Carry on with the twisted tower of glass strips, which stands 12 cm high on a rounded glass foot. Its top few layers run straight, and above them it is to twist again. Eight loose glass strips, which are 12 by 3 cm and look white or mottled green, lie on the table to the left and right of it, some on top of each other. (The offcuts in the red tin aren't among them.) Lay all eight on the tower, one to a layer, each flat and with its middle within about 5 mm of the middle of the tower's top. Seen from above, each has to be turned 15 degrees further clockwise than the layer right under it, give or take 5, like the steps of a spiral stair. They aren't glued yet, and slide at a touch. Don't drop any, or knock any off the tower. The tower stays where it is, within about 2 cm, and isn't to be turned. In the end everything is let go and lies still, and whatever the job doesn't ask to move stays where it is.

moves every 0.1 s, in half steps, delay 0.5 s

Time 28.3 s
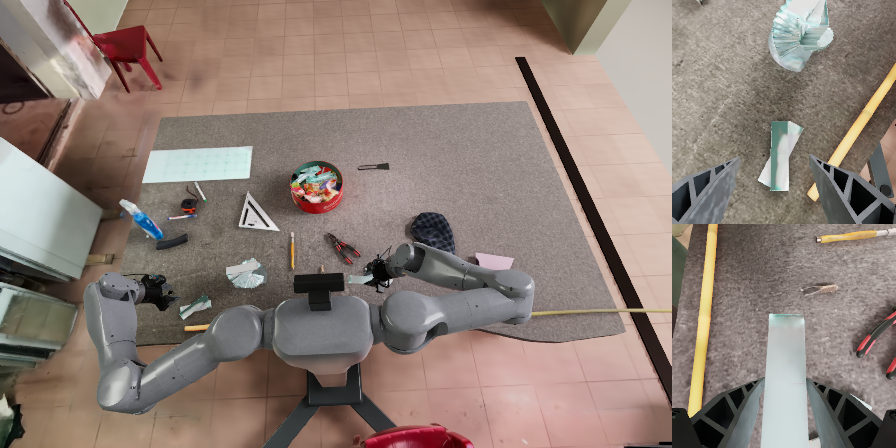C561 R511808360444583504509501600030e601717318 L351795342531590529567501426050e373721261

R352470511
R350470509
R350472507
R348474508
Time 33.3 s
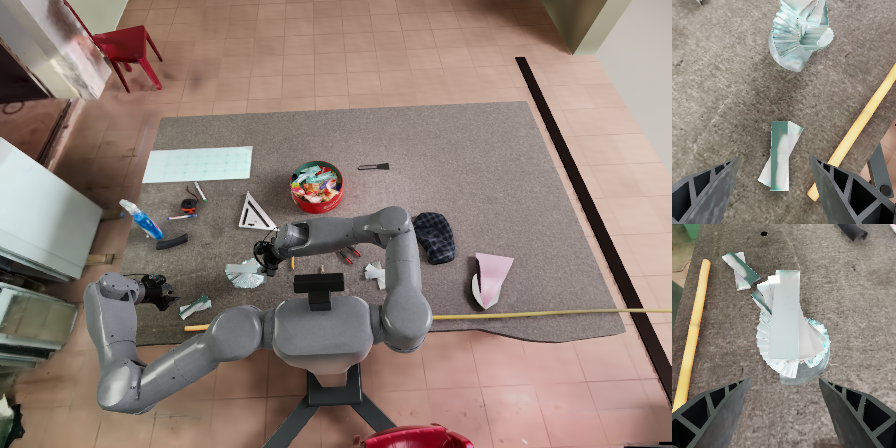C561 R431796370442582500501501600049e543721365 L351795342531590529567501426050e373721261

R652536512
R652536514500500498500
R650536511500498498500
R648536513500498498500
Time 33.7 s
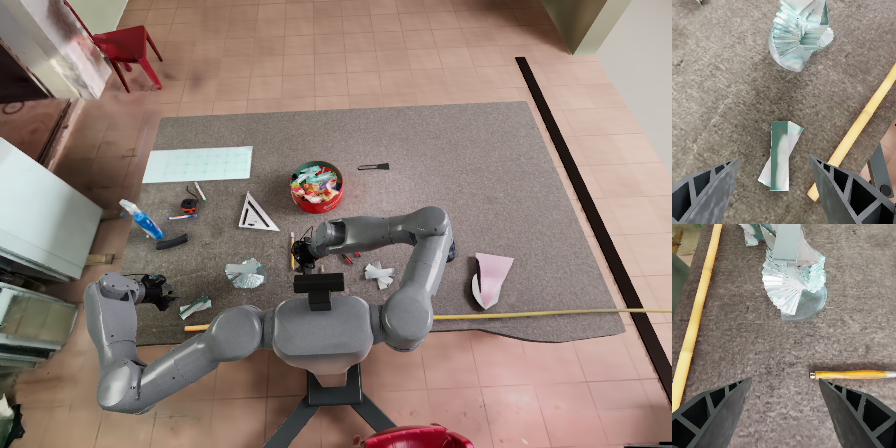C561 R460801371442582498496500600049e566716359 L351795342531590529567501426050e373721261

R650536515500498498500
R650536515500498498500
R648540515502500498500
R646542513502500498500
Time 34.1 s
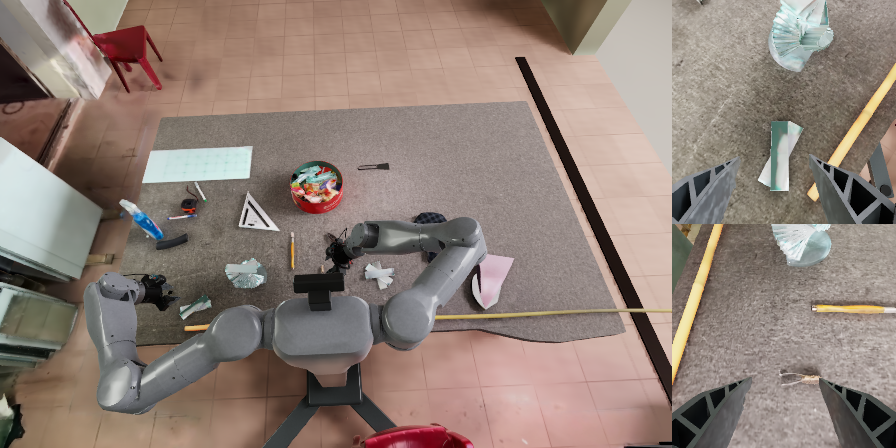C561 R489808372442581495491500600049e584713347 L351795342531590529567501426050e373721261

R613552508
R583564506
R540556500
R514542497
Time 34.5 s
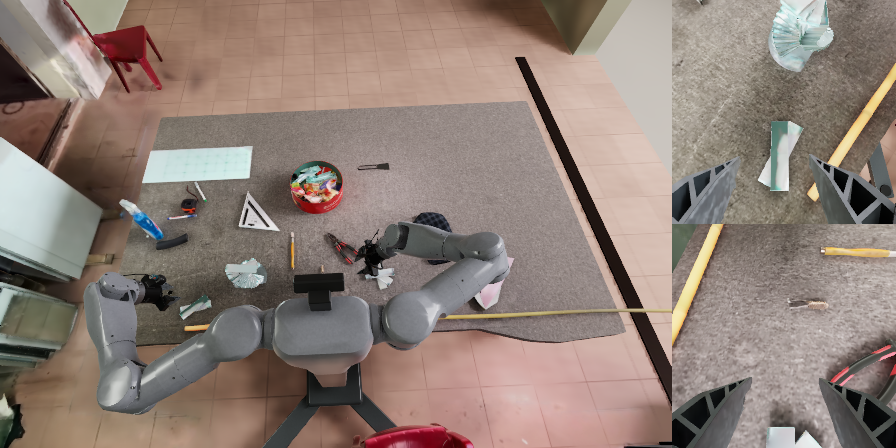C561 R517815373443582493487500599049e593712337 L351795342531590529567501426050e373721261

R500520498
R500508500
hold
hold
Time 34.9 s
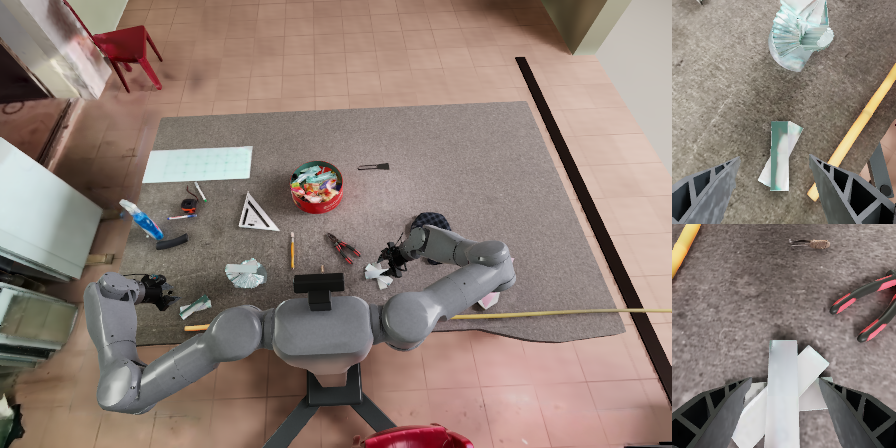C561 R535826375443582493488500599049e595715334 L351795342531590529567501426050e373721261

hold
hold
R500512500500498500500
R502524500
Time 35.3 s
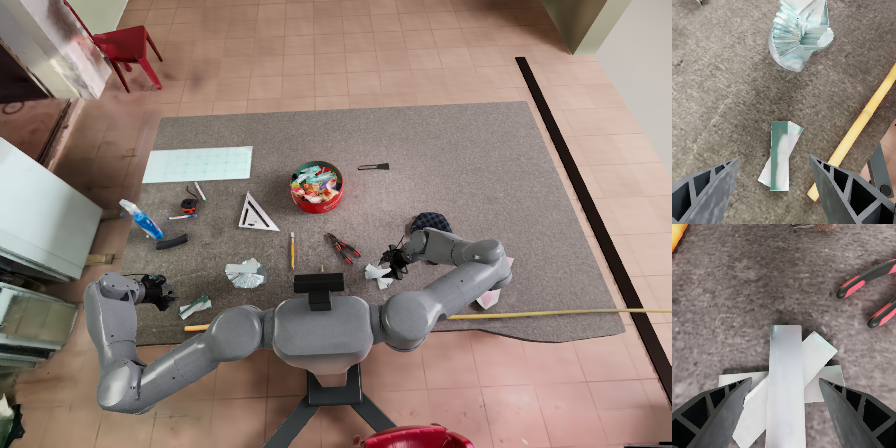C561 R535828374443582493488500599049e594716335 L351795342531590529567501426050e373721261

R502528498
R502528498
R500518498
R500510498
R500504500500500502460
R500502500500500502460
